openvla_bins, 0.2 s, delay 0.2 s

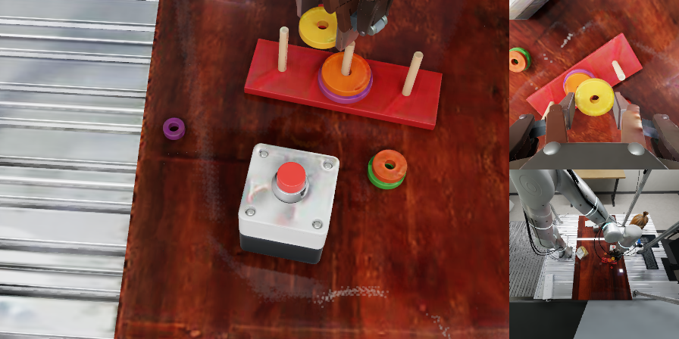R 61 -128 576, 5 40 91, -67 -66 33, 40. Camera 552, 0 -45 -89

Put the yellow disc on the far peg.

124 129 132 128 128 128 0
